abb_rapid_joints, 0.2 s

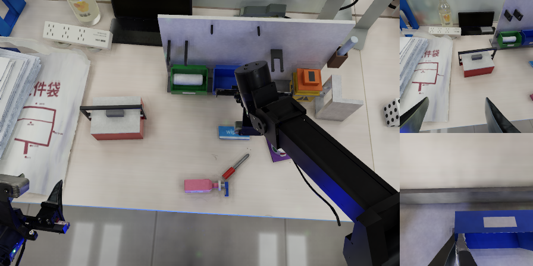R joints 29 122 92 -18 18 -161, 521 -95 73, 67 1 -74, -2 100 0, 2. L joints 4 27 34 -35 9 5, 235 294 207, 86 -8 -50, -9 -100 1, 68. Camera 162 13 759, 31 1 -95, 5 -100 1
T_ROB_R: MoveAbsJ [28.7,122.3,91.6,-17.6,18.1,-160.9], vmax, fine, tool0;
T_ROB_R: g_MoveTo 2.4;
T_ROB_L: MoveAbsJ [3.9,27.1,34.5,-35.2,8.5,4.7], vmax, fine, tool0;
T_ROB_L: g_MoveTo 67.5;

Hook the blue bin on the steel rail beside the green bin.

T_ROB_R: MoveAbsJ [28.6,122.3,91.6,-17.5,18.1,-160.9], vmax, fine, tool0;
T_ROB_R: g_MoveTo 0.0;
